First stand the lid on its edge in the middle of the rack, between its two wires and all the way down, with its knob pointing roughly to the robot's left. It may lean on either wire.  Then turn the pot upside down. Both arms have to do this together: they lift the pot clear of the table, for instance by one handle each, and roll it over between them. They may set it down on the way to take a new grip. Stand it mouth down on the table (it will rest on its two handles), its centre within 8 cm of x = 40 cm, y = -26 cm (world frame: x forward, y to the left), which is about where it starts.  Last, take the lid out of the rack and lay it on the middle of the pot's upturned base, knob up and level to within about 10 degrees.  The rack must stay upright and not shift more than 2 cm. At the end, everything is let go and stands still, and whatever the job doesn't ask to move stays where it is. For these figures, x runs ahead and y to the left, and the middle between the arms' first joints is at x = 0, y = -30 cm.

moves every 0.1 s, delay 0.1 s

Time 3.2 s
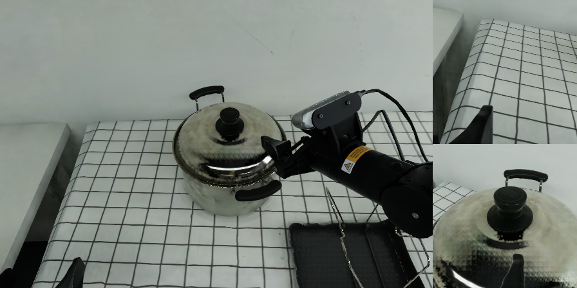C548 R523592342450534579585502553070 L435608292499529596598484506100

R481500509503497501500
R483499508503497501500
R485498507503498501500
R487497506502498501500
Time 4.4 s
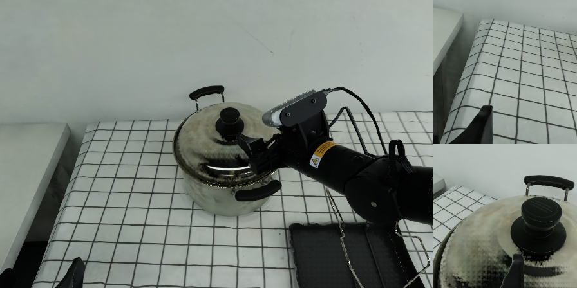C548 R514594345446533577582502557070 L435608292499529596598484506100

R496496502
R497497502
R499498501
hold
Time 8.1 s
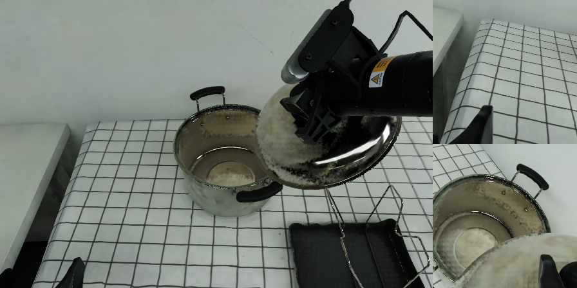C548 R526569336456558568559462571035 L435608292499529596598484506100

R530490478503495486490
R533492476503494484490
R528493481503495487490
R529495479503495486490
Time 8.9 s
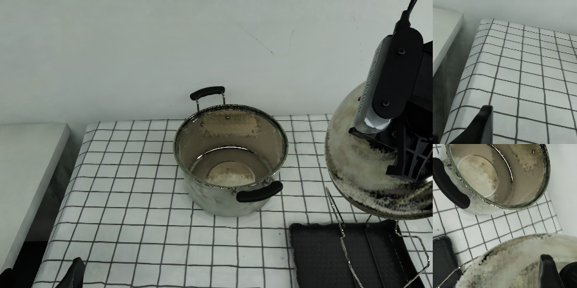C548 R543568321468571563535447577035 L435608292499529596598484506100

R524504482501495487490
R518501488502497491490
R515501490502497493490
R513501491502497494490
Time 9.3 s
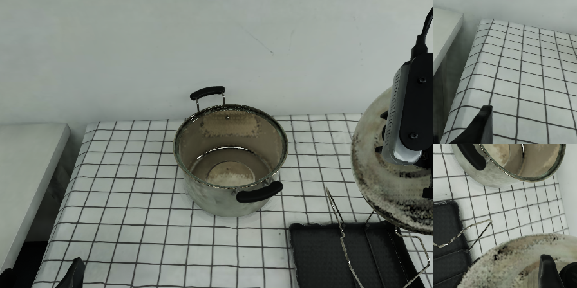C548 R549570316474575560524444580035 L435608292499529596598484506100

R513501491501497494490
R512501492501498494490
R511500494502499495490
R510500494502499495490
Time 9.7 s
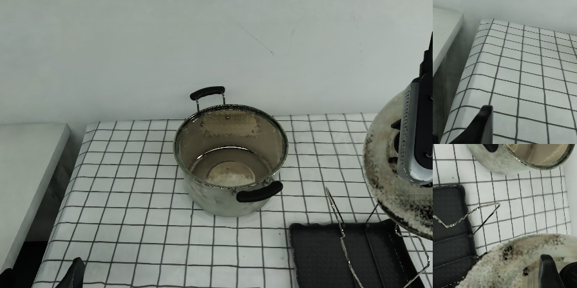C548 R552571313477577559518444581035 L435608292499529596598484506100

R509500494502498496490
R509500494502498496490
R507499495502498497490
R505498497
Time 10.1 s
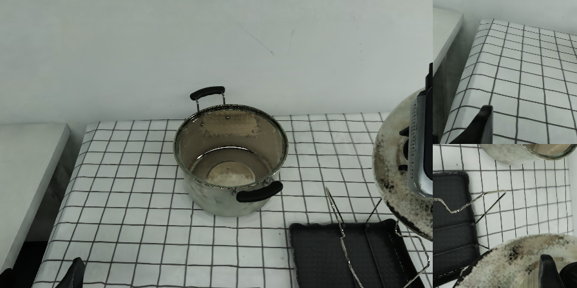C548 R554572311479579558514443581035 L435608292499529596598484506100

R504497499
R503497500
R503497500
R503496500
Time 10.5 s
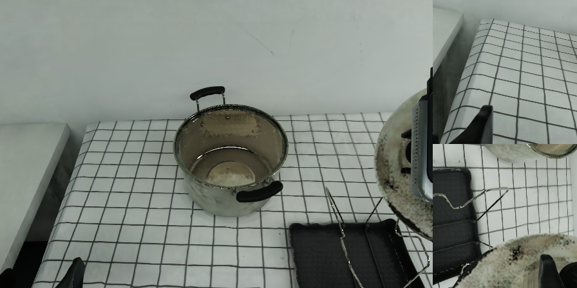C548 R555573310479579558512443581035 L435608292499529596598484506100

R503497501
R502498501
hold
hold
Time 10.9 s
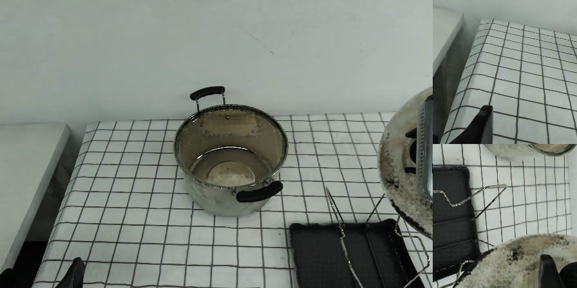C548 R556572310480578559512442581035 L435608292499529596598484506100

hold
hold
hold
hold
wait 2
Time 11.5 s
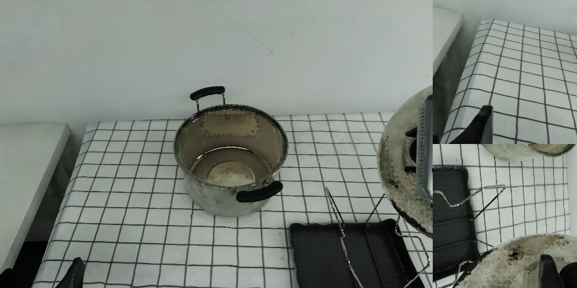C548 R556572311480578559512442580035 L435608292499529596598484506100

R496506499497501500490
R492513499495501500490
R487526497491502499490
R482538496487504498490
R486531497489503499490
R492533498489504497490
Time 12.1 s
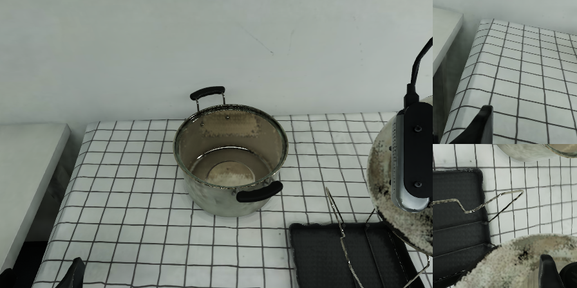C548 R552579310482583553513448585035 L435608292499529596598484506100

R496537497489504495490
R497530498491503496490
R499534498491503495490
R500538498491503494490
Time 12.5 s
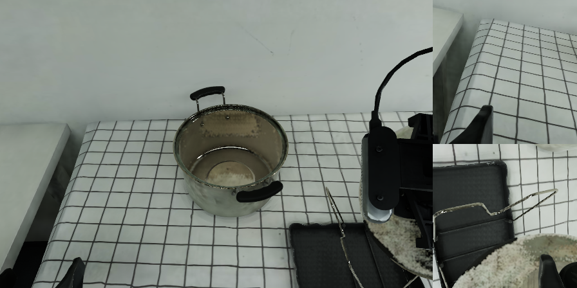C548 R551589309487588545513456589035 L435608292499529596598484506100

R500531498493503496490
R501534498492503495490
R502538499492503494490
R502530500494502495490
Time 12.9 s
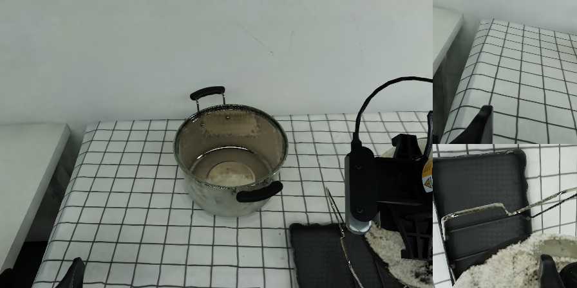C548 R552599309492592539514462592035 L435608292499529596598484506100

R503532500494502495490
R504533500495501495490
R504534499496501496490
R503532498497501497490
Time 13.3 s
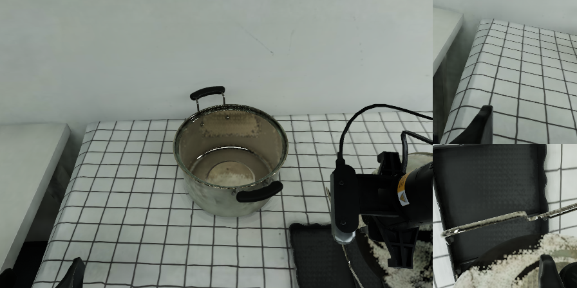C548 R552609309497594535512466593035 L435608292499529596598484506100

R502523499498502498490
R501516499498502499490
R501510498
R501507497
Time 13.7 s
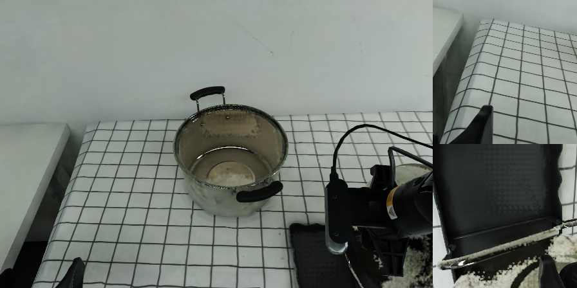C548 R553615309498594535512466593035 L435608292499529596598484506100

R502506497497501499490
R502505497497501498490
R502505497497501498526
R502506497497502499526
R502505497498501499522
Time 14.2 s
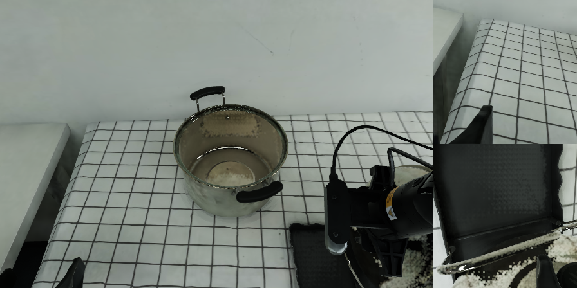C548 R552615309498594534512466593047 L435608292499529596598484506100

R502503497
R502503498
R502502498
R502502498
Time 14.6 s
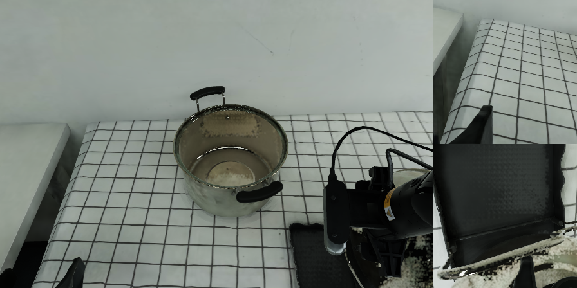C548 R553616309498594534512467593060 L435608292499529596598484506100

R501494496
R501487495
R500472493
R498459493
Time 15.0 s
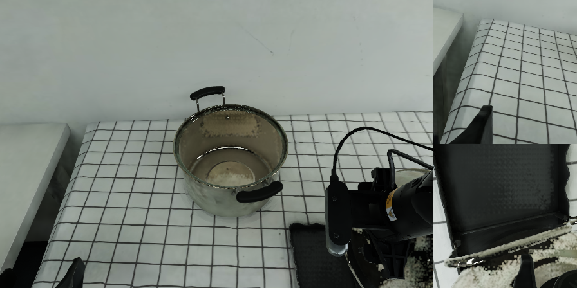C548 R554615308500595532513468594060 L435608292499529596598484506100

R497452491
R497451489
R497466492
R497481495
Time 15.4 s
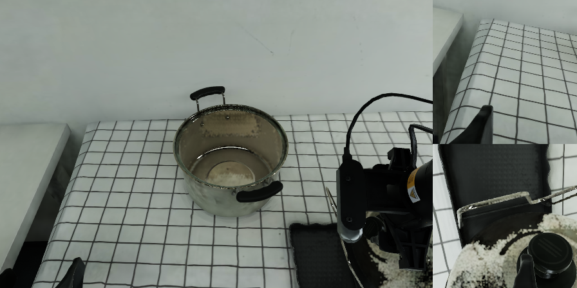C548 R554601306501595533514468594060 L435608292499529596598484506100

R497491497
R497494498
R496494499
R496494499
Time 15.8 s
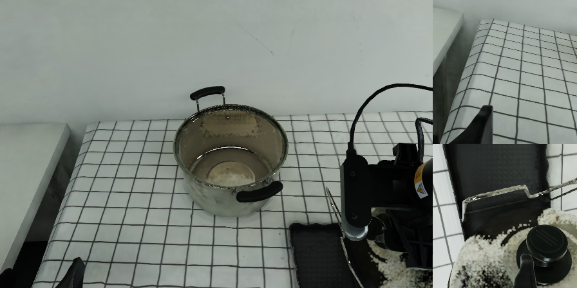C548 R554599305501595532514468594060 L435608292499529596598484506100

R497494500
R498496500
R499498500
hold
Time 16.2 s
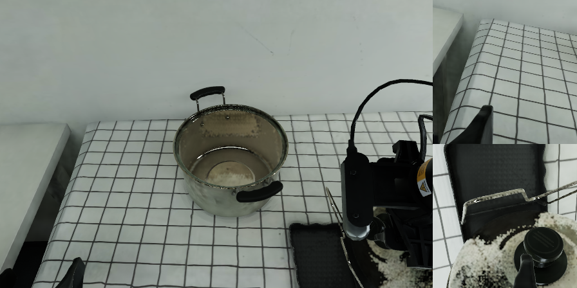C548 R553598305499594533513467594060 L435608292499529596598484506100

hold
hold
R499496503501503502540
R497493505503506504540
R492488509505511508526
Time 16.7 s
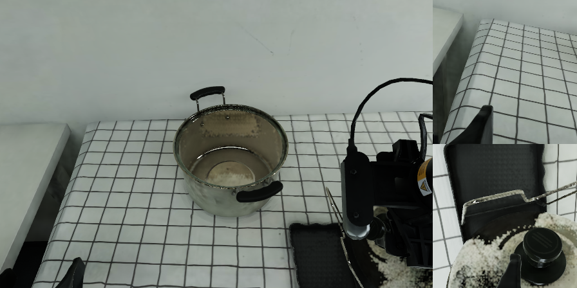C548 R553597305499594534514467593083 L435608292499529596598484506100

R488485513507516512507
R481486516507519514500
R476488517507520515500
R472493517506521514500
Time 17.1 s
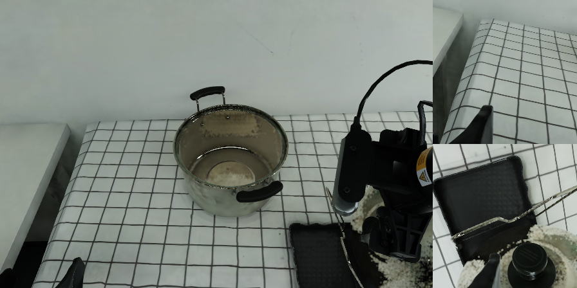C548 R548593308493592539533465588099 L435608292499529596598484506100

R470497517504522513500
R469499516504522512500
R468500515503522512500
R468501514503522512500
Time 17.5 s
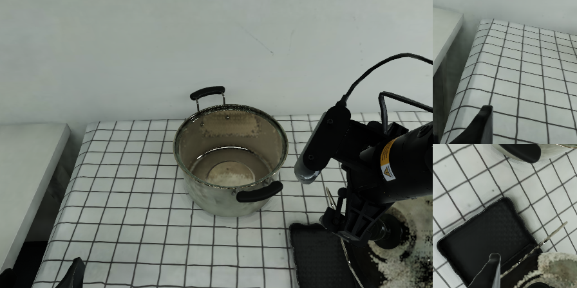C548 R539591312491589545556468576099 L435608292499529596598484506100

R468502513503523512500
R467502513503523512500
R467502512503522512500
R478502510503515508500
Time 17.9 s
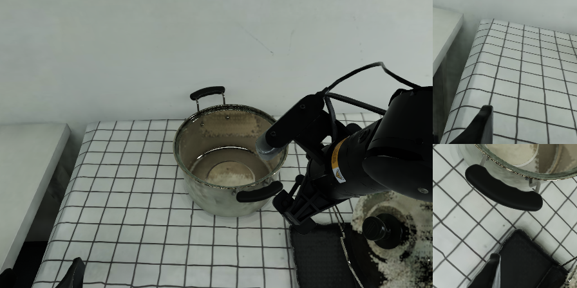C548 R528591315491587549577475559099 L435608292499529596598484506100

R481503508502514507500
R481503508502513506500
R481503508502514506500
R488503506502510504500
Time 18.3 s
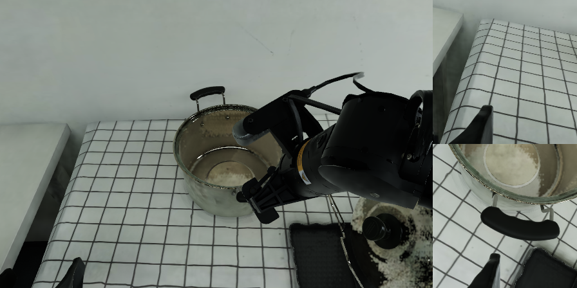C548 R521592317492585551587481545099 L435608292499529596598484506100

R491503505502509503500
R492503504501508502500
R491503505501508502500
R492503505501508502500
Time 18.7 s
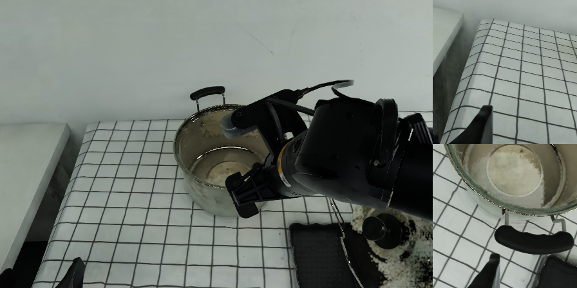C548 R517592318492584553592485537099 L435608292499529596598484506100

R493503504501508501500
R493503504501507501500
R494503504501506501500
R497503504501504500500
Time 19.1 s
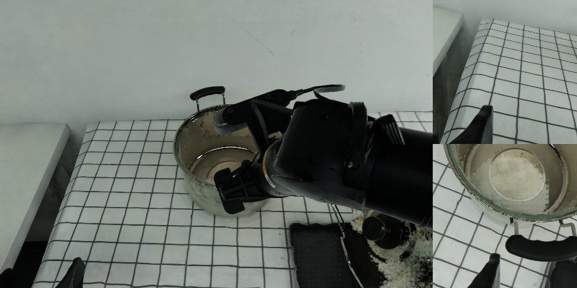C548 R514592318494584554595488530099 L435608292499529596598484506100

R500503503501503499500
R501503503
R501503503
R501503504
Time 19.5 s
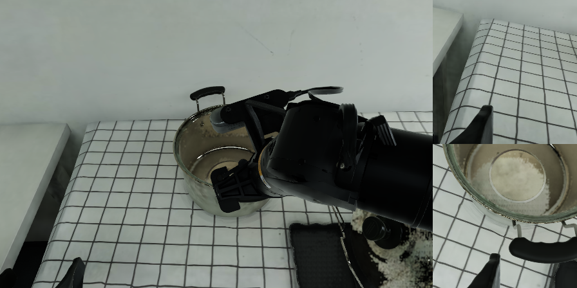C548 R514592318495584554595489528099 L435608292499529596598484506100

R501503503
R500501502
hold
hold
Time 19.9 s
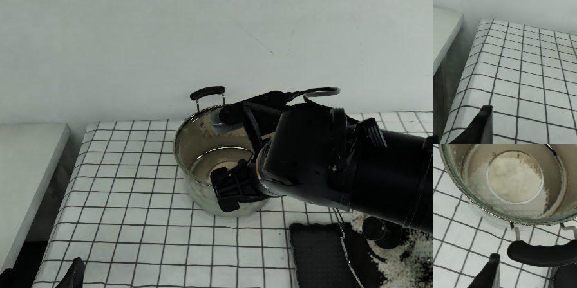C548 R514593319496584555595487527099 L435608292499529596598484506100

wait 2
R499515502499502499500
R499527505497504498500
R498533506496504497500
R498525504497502498500
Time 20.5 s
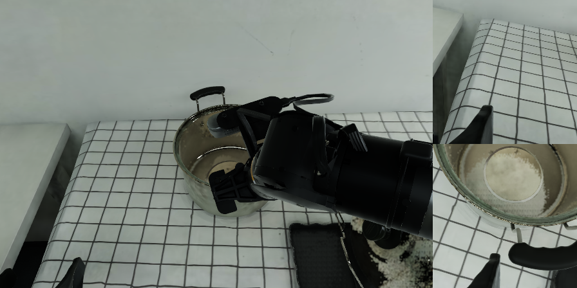C548 R513597320499585553596486524099 L435608292499529596598484506100

R499521505
R500518507
R500518508500501500500
R500516507
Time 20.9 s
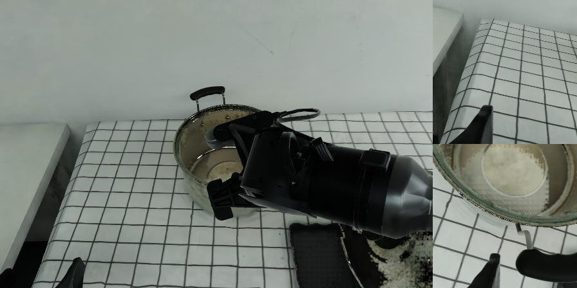C548 R513603321501586552596485523099 L435608292499529596598484506100

R500514506
R501512505
R501509503
R501509503
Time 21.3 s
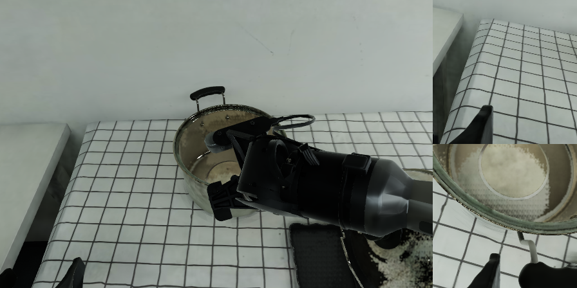C548 R513607323502586552596484522099 L435608292499529596598484506100

R501509504
R501510505
R501508504
R501506502
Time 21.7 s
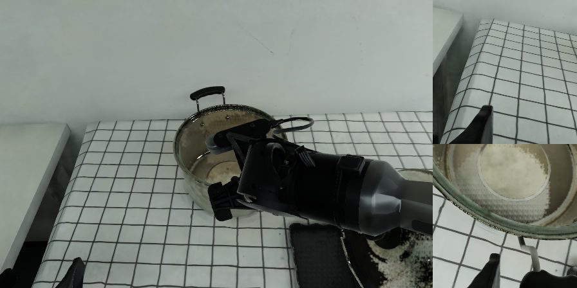C548 R513609324502586552596484522099 L435608292499529596598484506100

R501504501
R501504501
R501503500
R501503500
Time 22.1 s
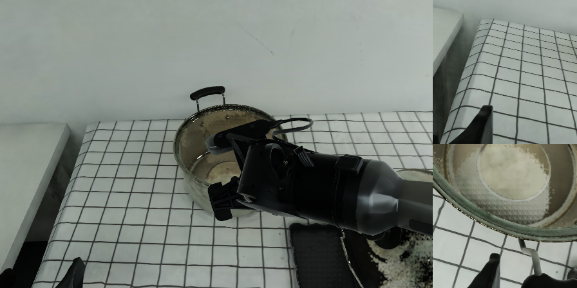C548 R513610324502585552596484522099 L435608292499529596598484506100

R501503500
hold
hold
hold
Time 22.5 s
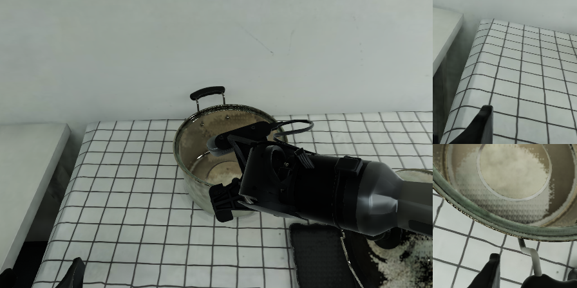C548 R513611324502586552596484522099 L435608292499529596598484506100

hold
R500499500500500500460
R500499500500500500460
R500500500500500500460
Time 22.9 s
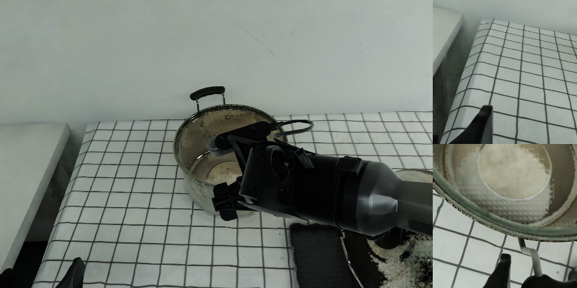C548 R513611324502586552596484522082 L435608292499529596598484506100

R499500500500500500460
R499499500500500500460
R500499500500500500460
R501500500499498500490
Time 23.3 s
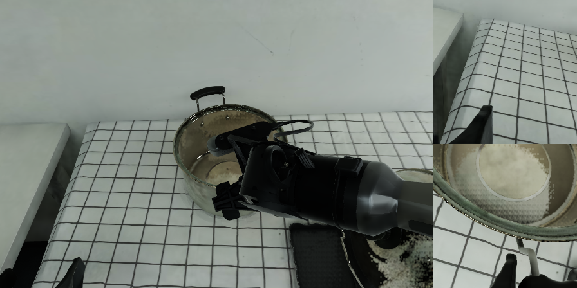C548 R513611324502586552596484522079 L435608292499529596598484506100

R502500500499496500490
R506500501499491501490
R509500501499485501490
R511499502499480501490 L503497501498503502500
R511500502499477501490 L507493502497505504500
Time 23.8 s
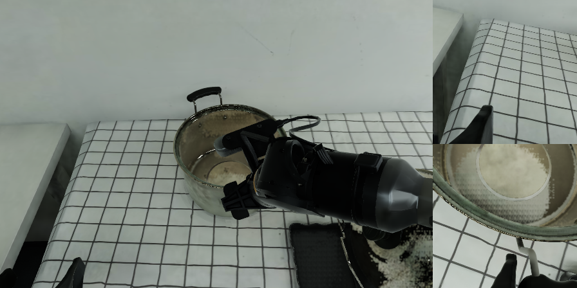C548 R516611325497586551594484531079 L435608292499530596599484506100

R509500503499475501490 L513486505494510508500
R507499503499474501490 L517480508493513512500
R504498504500475502490 L521478510492516513500
R502499504500476502490 L522479512492516513500
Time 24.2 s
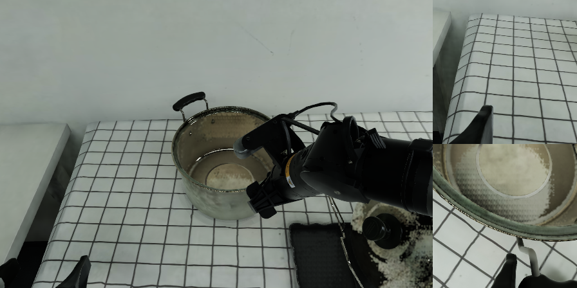C548 R522611327486587548583484553079 L438605294506537593600494496100

R501499505500478502490 L521480514492517512500
R499499505500479503490 L521481515492517512500
R497499505500480503490 L519483517492517512500
R497498506500481503490 L518484518492518512500
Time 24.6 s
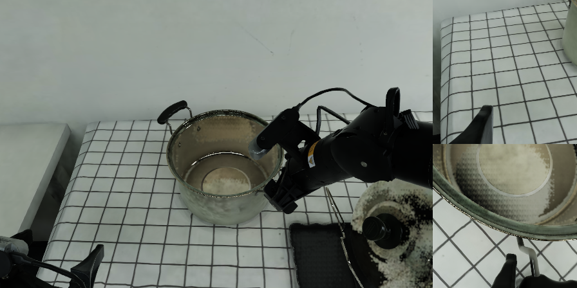C548 R525611330475587542568484572079 L445599298516547587597508478100

R496498508500481503490 L517486520492519511500
R495498510500480503490 L516486520493521510500
R493498512499479503490 L516486521494522509500
R493498513499478503490 L514487522495522509500
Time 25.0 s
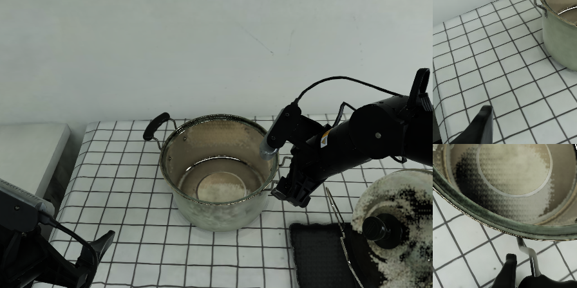C548 R526611333466587536550484585079 L449595304525558577589518457100

R492499513498477503490 L511490523495521508500
R491499513498476503490 L509491523495521508500
R488499513498475503490 L507492523495522507500
R487499512497475504490 L505493522496522507500
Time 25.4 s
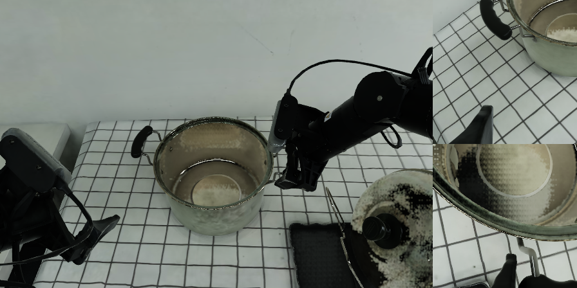C548 R526611339458587526526484595079 L451592312535567566574524437100

R488499505497483503490 L505495514497515504500
R487499503497484503490 L504496513498514502500
R487499504497486503490 L502496512498513502500
R487499504497485503490 L501496513498514502500
